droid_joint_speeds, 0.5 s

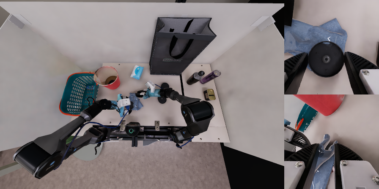R joints 15 113 -49 95 58 -98, 305 13 53, 9 90 -42, 64 -38 -67, 29. L joints -26 79 -36 -40 37 82, 206 80 49, 11 -50 -86, -98 -19 -2, 72. Camera 110 -25 690, 28 0 -96, 1 -100 0

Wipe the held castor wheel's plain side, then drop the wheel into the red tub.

[0.00, 0.00, 0.00, 0.00, 0.00, 0.00, 0.71, 0.00, 0.00, 0.00, 0.00, 0.00, 0.01, 0.42]
